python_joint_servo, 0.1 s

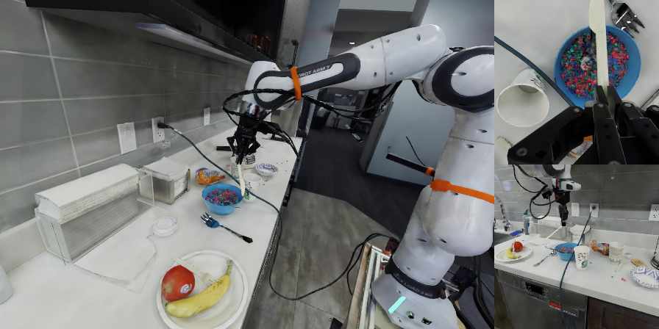R joints 1 5 6 -109 5 121 38, 605 100 233, 9 9 -99, 54 84 12, 8. Camera 193 661 521, 51 -76 -40, -79 -59 12
arm.servo_j([0.025, 0.087, 0.112, -1.903, 0.081, 2.107, 0.655])
arm.gripper.move(0.008)

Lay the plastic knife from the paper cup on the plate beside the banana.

arm.servo_j([0.071, -0.065, 0.153, -2.148, 0.156, 2.193, 0.971])
arm.gripper.move(0.000)
